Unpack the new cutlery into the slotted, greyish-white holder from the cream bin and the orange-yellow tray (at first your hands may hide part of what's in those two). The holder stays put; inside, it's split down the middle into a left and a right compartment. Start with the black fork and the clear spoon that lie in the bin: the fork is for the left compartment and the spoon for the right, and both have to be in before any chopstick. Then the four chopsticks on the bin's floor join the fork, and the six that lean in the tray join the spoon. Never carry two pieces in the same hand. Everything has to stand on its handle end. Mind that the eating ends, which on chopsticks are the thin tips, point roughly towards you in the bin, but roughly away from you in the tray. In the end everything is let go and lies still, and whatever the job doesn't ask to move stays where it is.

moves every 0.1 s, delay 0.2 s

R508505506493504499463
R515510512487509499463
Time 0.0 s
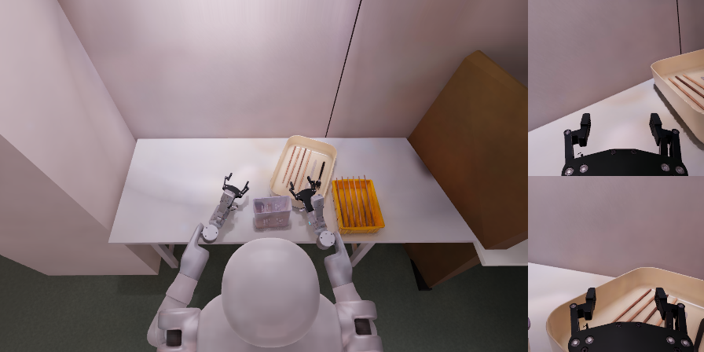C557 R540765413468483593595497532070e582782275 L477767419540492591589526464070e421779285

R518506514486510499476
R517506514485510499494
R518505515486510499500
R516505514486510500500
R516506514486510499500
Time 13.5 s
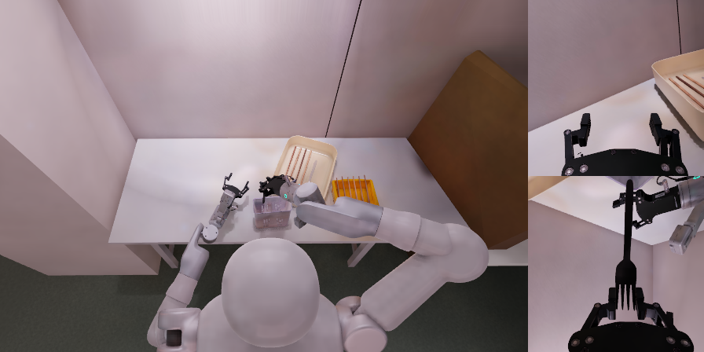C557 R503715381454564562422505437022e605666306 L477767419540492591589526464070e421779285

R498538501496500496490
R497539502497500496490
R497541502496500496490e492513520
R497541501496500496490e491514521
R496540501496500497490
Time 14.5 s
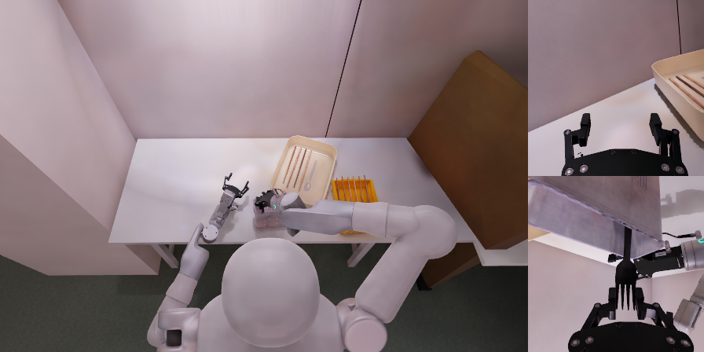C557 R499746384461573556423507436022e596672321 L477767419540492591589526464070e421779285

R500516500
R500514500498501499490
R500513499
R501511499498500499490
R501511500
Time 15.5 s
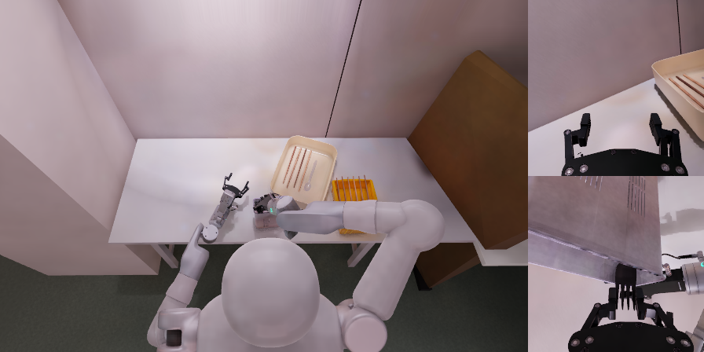C557 R498757385463576554424508436022e592675325 L477767419540492591589526464070e421779285

R501502500
R501502500
R501502499
hold
hold
hold
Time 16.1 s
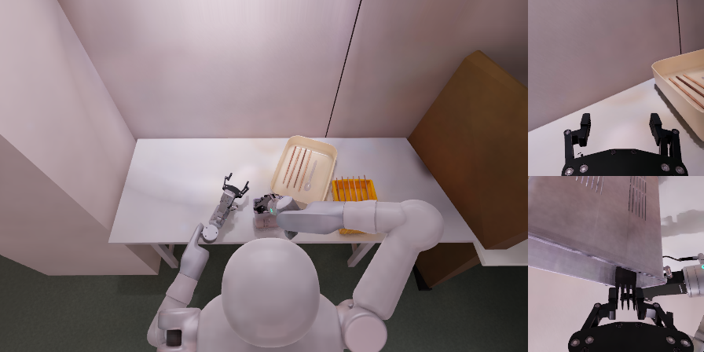C557 R499757385463576553423508436022e592676326 L477767419540492591589526464070e421779285

hold
R500499500500500500514
R501499499500500500513
R503495497500500500509
R504491494
R506484494499506506500
R508480494497513511500
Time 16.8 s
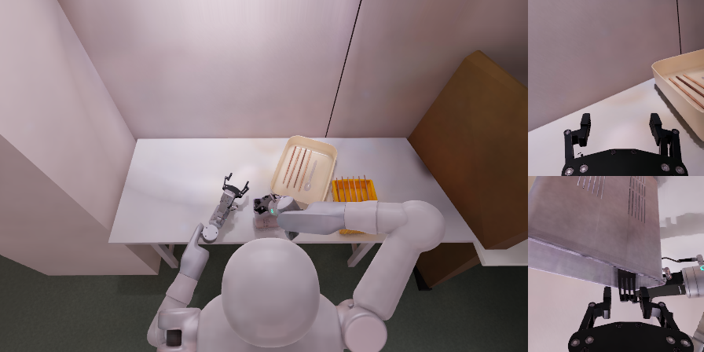C557 R499757384464577553423508436033e594676325 L477767419540492591589526464070e421779285

R509480498496515513500
R508482502497514513500
R509485506497514513500
R508486508497515513500
R509489511497515513500
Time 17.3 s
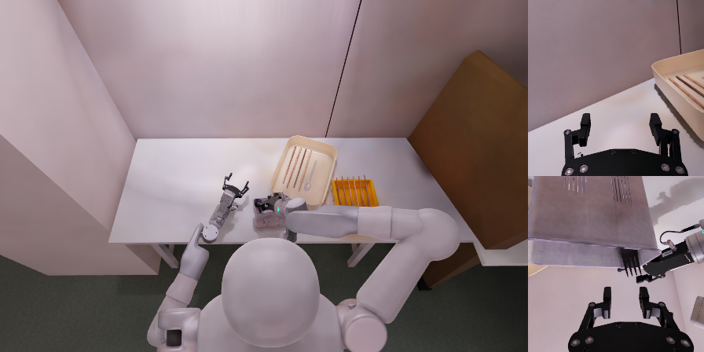C557 R504748382461572558411488455033e601677321 L477767419540492591589526464070e421779285

R509492512497514512500
R510494513496515512509
R510495514496515513509e510516501
R512496516497515513506e511517501
R513499516496515513500
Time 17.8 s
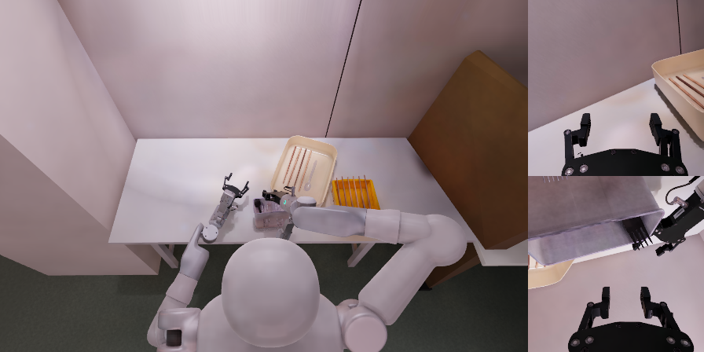C557 R509743389462565566409463484041e607682319 L477767419540492591589526464070e421779285

R513500516497515513500
R513501516497515513500
R513503515496515513500
R514503516497515513500
R515505516497515513500
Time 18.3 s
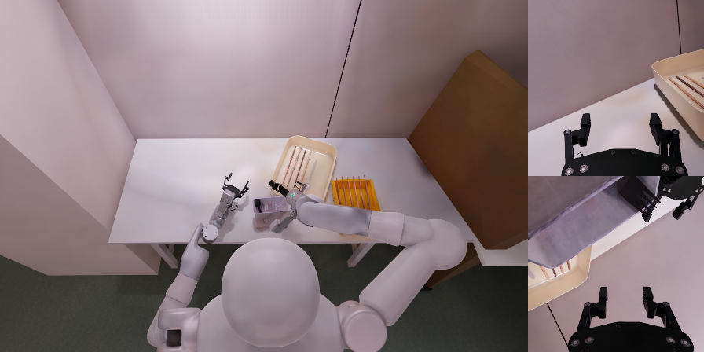C557 R516743396466561572418443509042e611688319 L477767419540492591589526464070e421779285

R515506516497515513500
R515507516497515512500
R515508515497515512500
R515508515497515513500
R516509515497515513500
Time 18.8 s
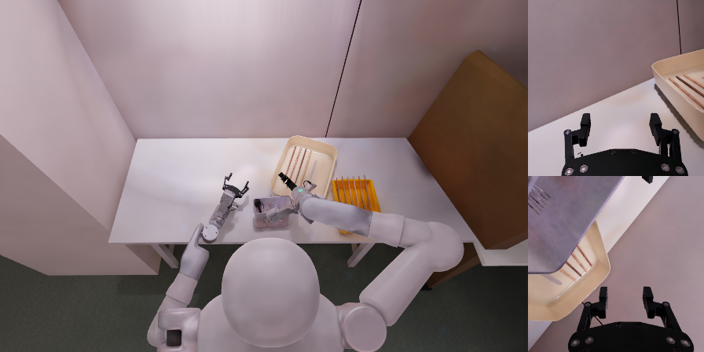C557 R524745404473556578439427532042e612695320 L477767419540492591589526464070e421779285

R516510515497515513500
R516511514497515513500
R516511513497515512500
R516512513496515512500
R515512513497515513500e499526503
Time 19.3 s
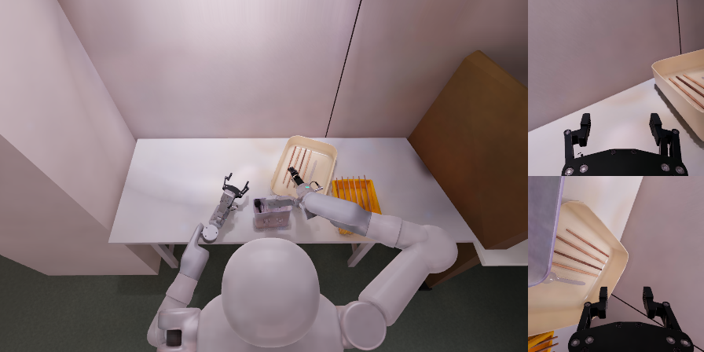C557 R532749411482554582470418548042e613703321 L477767419540492591589526464070e421779285

R514512512497515513500e498527503
R514515510496515513500
R514514511497515512500
R512515509497515512500
R512515509496515513500
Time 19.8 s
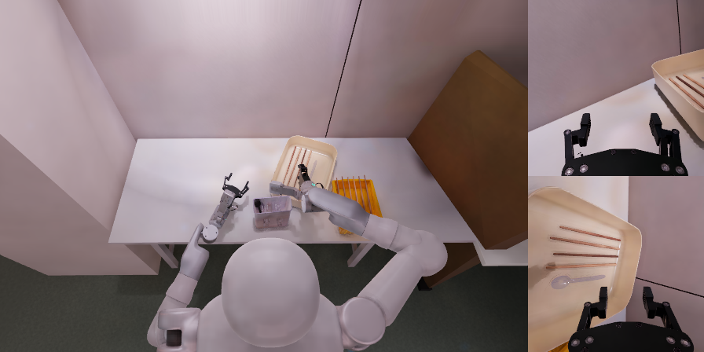C557 R540754417492555583504417555042e613715323 L477767419540492591589526464070e421779285

R511515508496515513500
R511514508497515513500
R509516506496515513500
R512512507497515511500
R511508508498515511500
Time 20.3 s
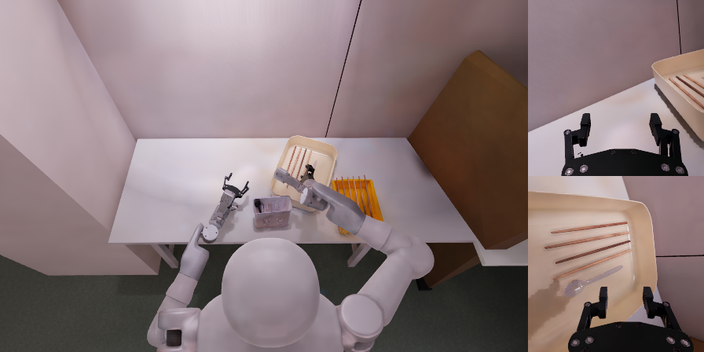C557 R547762421501559581540425553042e610726324 L477767419540492591589526464070e421779285

R510511506498515512500
R508514504497515512500
R506516503496515512500
R505514503497515512500
R504516501497515513500
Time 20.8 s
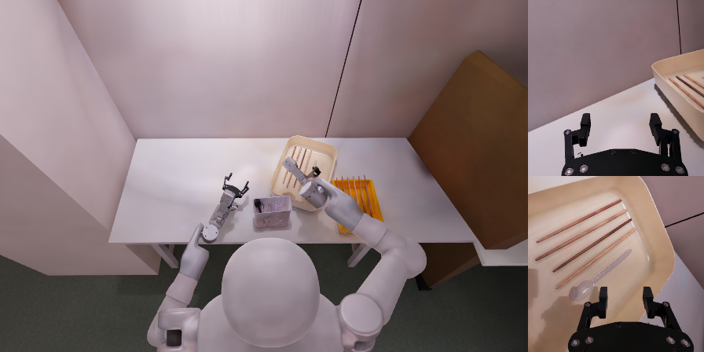C557 R553767424510563577568439540042e607730325 L477767419540492591589526464070e421779285

R502517500497515513500e492509502
R501517499496515513500e494501504
R504510501497515511500
R501510501498515512500
R498515498497515512500
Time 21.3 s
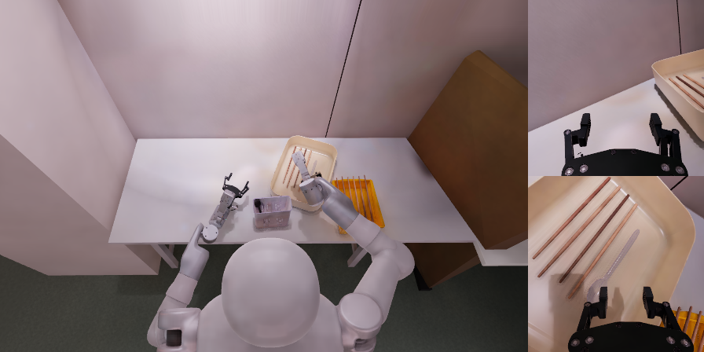C557 R555775424516570570589459520042e602738326 L477767419540492591589526464070e421779285

R498516497497515512500e495499504
R497515497498515512500e496496504
R501510498498515509500
R498507498498509506500
R495507498499507506500
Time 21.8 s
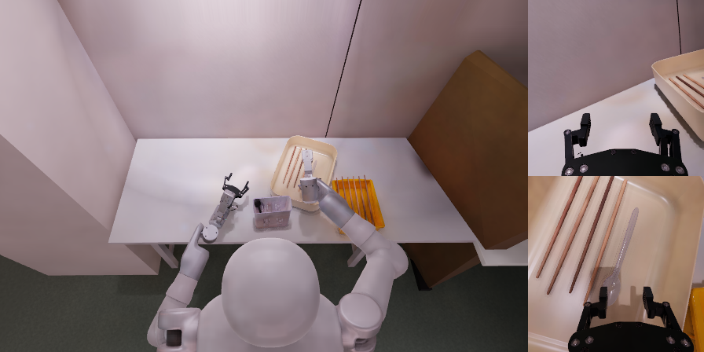C557 R555781423519576563598481494042e599740327 L477767419540492591589526464070e421779285

R497508498499509507500e499496503
R496509497499509506500e499493504
R500502500500506503500
R499502499500507504500
R498504498500511506500
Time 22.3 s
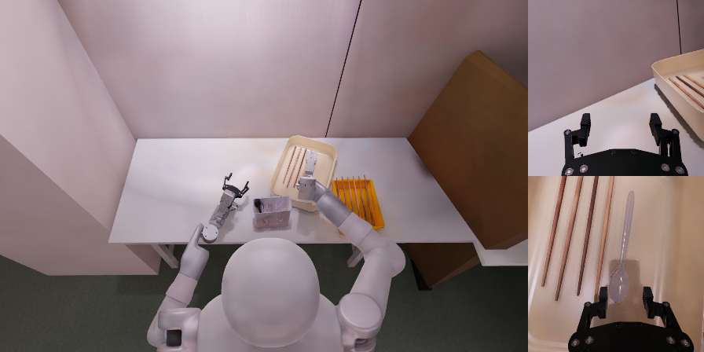C557 R554785422519579558597492479042e597740328 L477767419540492591589526464070e421779285

R495507497499511507500e499487506
R499501500500505503500
R501497502
R501499501
hold
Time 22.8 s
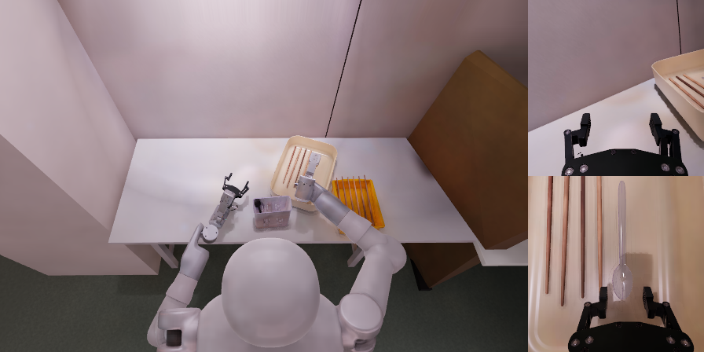C557 R553787421520581555594501465042e596737330 L477767419540492591589526464070e421779285

hold
R502508508
R504518516
R505523512
R502524506
R501520502e496497503
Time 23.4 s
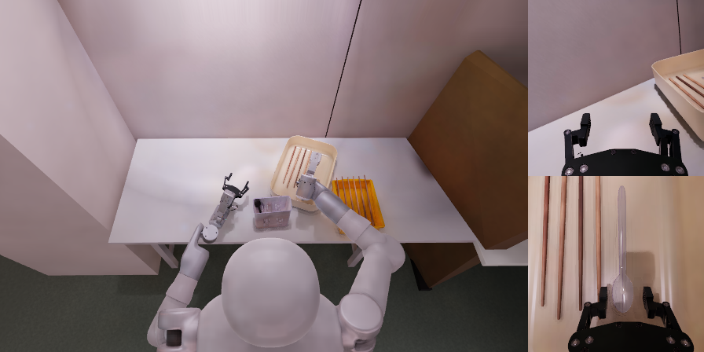C557 R554792426520580556594501465042e595738330 L477767419540492591589526464070e421779285

R500514499e498494503
R501504501
R502501501
R501501500500501499477
R501502500500501499477
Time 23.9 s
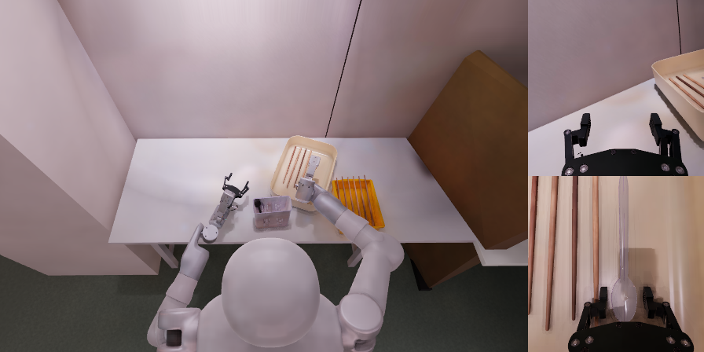C557 R554798426520581556594501466042e594737331 L477767419540492591589526464070e421779285

R499501500500500500486e500492503
R500501500500500500492e501491503
R501492500500500499492
R501484499500500500492
R500466499504500499490
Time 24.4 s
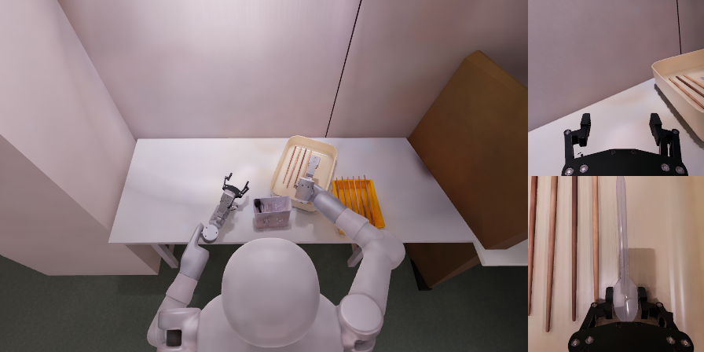C557 R554798426521581555594500465028e595735332 L477767419540492591589526464070e421779285

R501452499508500497490
R499446500514500496490
R500446500517500495490e513480498
R499470499510500497490e508484500
R501489501503500498490
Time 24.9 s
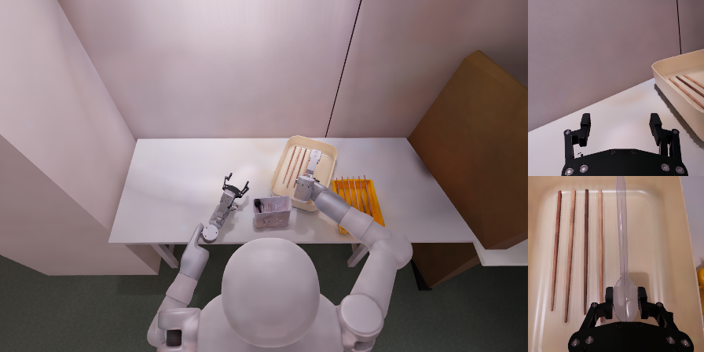C557 R554779425525571566594500465028e599730331 L477767419540492591589526464070e421779285

hold
hold
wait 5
R503495501503495493490
R507490503505490487490
R510488504505488485490
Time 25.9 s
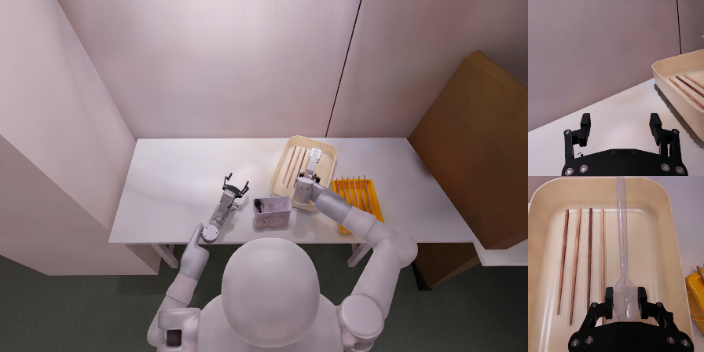C557 R554773426527566570594498466028e601726331 L477767419540492591589526464070e421779285

R511487504505489485490
R509487503506489485490e510484496
R508487502506489485490e511483495
R509485502505489484490
R508485502505489484490
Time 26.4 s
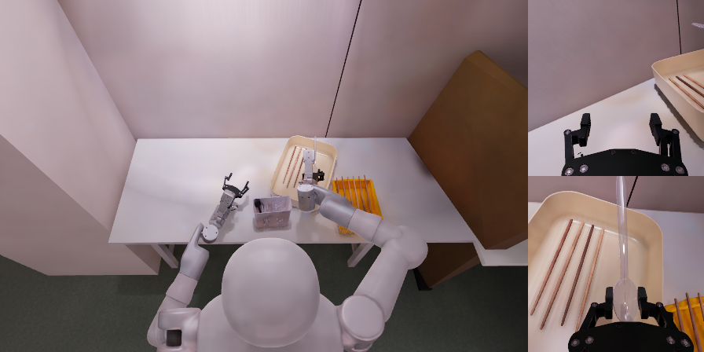C557 R559767427527550582595471486028e606721328 L477767419540492591589526464070e421779285

R507486502506489485490
R506487501505489485490
R506487499505489485490
R505485499505489485490
R504486498505490484490
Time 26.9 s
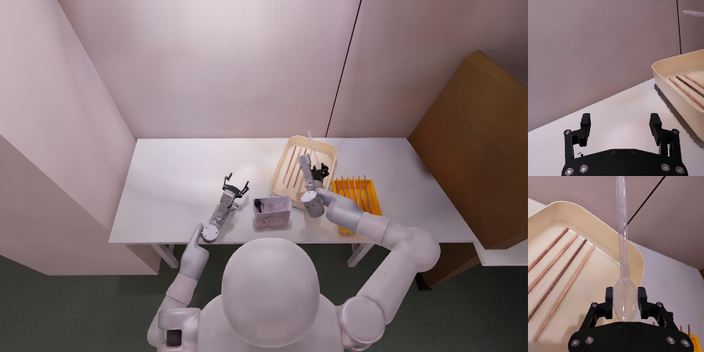C557 R561760428522536591585447500028e610715325 L477767419540492591589526464070e421779285

R502485498506489484490
R501486497505489485490
R502485497505490485490
R500484497505489485490
R499484495505489485490
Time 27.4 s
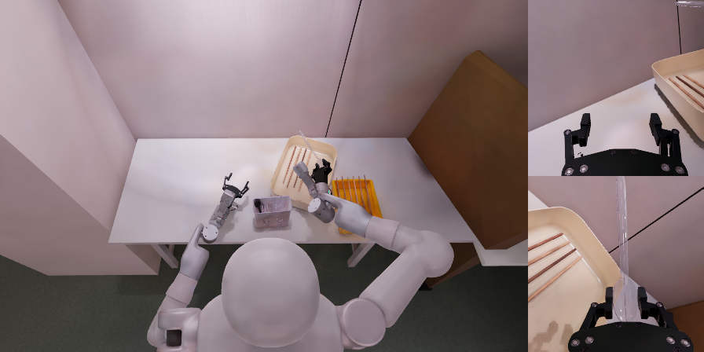C557 R562752428511523597565424510028e615710320 L477767419540492591589526464070e421779285

R499484494505490485490e511493487
R497484494505489485490e510494487
R497485493505489485490
R496484493505490485490
R494483492505490485490
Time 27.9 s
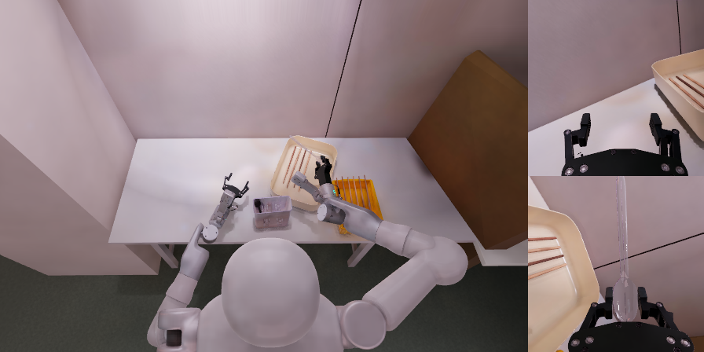C557 R560744425495513599537408514028e620705314 L477767419540492591589526464070e421779285

R492483492506489485490
R491483491506489485490
R491483490505490485490
R490482489505489485490e509498484
R489482489506489485490e511502483
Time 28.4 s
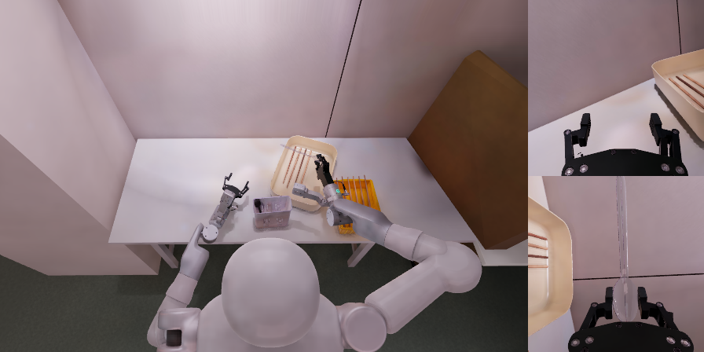C557 R555737421479508597506401510028e623699308 L477767419540492591589526464070e421779285

R490484488505490486490
R487484487505489485490
R488483487506489485490
R487483486506490485490e508505486
R486484485505490485490e509509486
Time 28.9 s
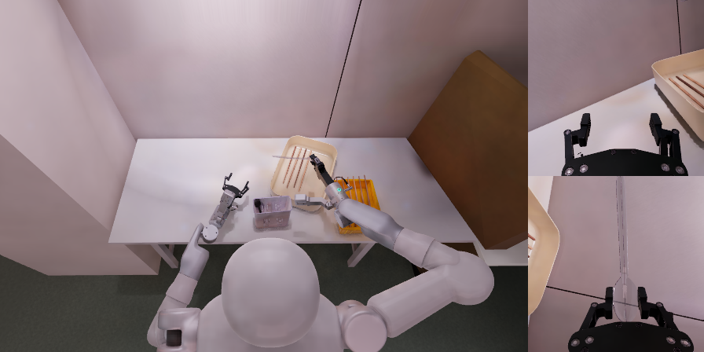C557 R548729415461509592476403499028e626697301 L477767419540492591589526464070e421779285

R487486485505490486490
R486486484505489485490
R485484484506489485490
R486485484506490485490e504502492
R486487483505490484490e503503494
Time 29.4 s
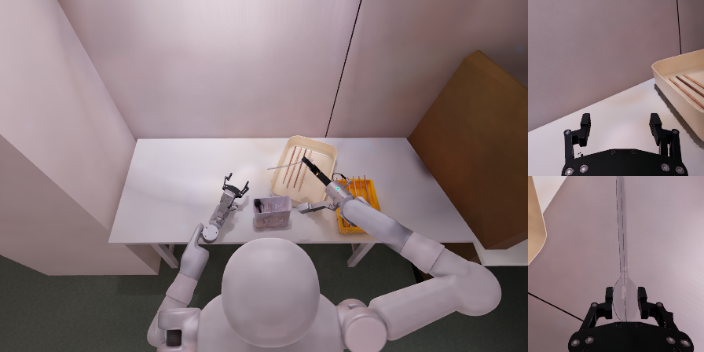C557 R540722408447515583450415484028e629697296 L477767419540492591589526464070e421779285

R486488483505489485490
R486488483506489485490
R487488483506489485490
R486489482506489484490
R487490483507490484490
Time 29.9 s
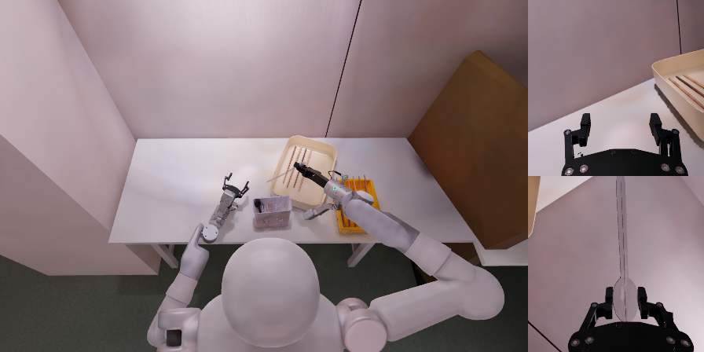C557 R533717399437526573433434466028e629695293 L477767419540492591589526464070e421779285

R488490484507489484490
R488493484506489484490
R489493486506489485490
R493495491504494491490
R495496493504495491490
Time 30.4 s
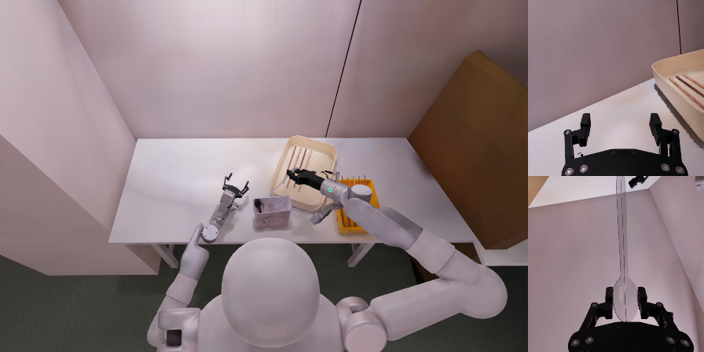C557 R526714390433539563426460446028e628690293 L477767419540492591589526464070e421779285

R493499490504492488490e496496505
R493497492503493491490e497497505
R495500494503494492490
R496502494503494490490
R496501494503494490490
